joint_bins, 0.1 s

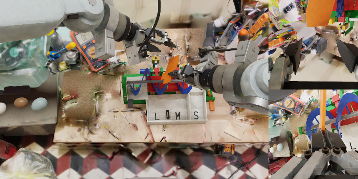R joints -43 45 -7 116 119 -22 47, 458 -58 227, 47 52 -71, -15 -75 -65, 4. L joints -31 -55 87 -86 35 -26 3, 529 -44 261, 16 -72 -67, 21 69 -69, 54. Camera 103 46 844, 44 1 -90, 1 -100 -1

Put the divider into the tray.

127 127 125 133 125 129 135 0 128 130 129 129 133 123 122 153
